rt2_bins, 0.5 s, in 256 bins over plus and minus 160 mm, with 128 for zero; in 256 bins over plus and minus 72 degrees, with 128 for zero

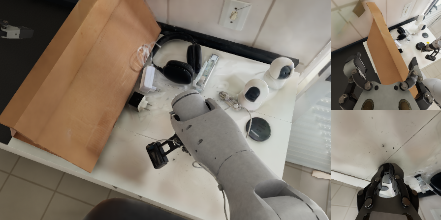R 424 20 66, -3 0 -100, 69 73 -2, 14. L 456 446 432, 76 -33 -56, -39 -92 1, 121. Camera 177 -13 904, 37 15 -92, 37 -93 0

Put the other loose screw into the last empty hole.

0 110 143 91 146 144 149 228 128 128 128 128 128 128 0
